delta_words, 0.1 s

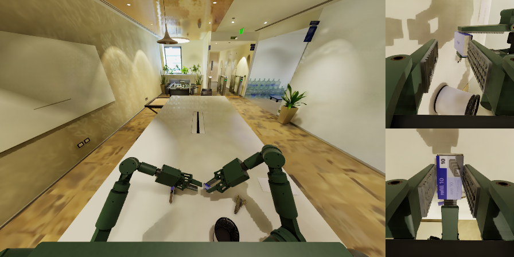R 90 566 326, -64 76 2, -2 0 -100, 29. L 26 559 326, 87 50 -1, 50 -87 0, 34. Base. Camera 646, 0 52 85, 100 0 0

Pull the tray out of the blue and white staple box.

R right 0 close 9 L right 4 down 3 away 1 tipleft 1 open 2 B500500500
